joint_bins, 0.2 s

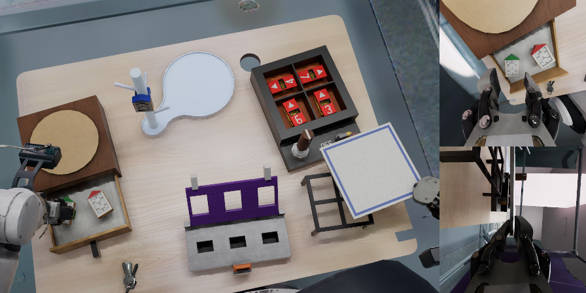R joints -3 13 -58 -90 -104 57 -43, 273 -391 105, 72 68 -9, 6 6 100, 6. L joints 84 -42 -74 -111 39 6 -85, 380 315 93, 23 -8 -97, -32 -95 0, 51. Camera 128 39 1029, 32 -7 -95, -21 -98 0

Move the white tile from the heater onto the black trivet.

136 141 117 117 100 128 146 0 124 136 136 128 120 133 135 100
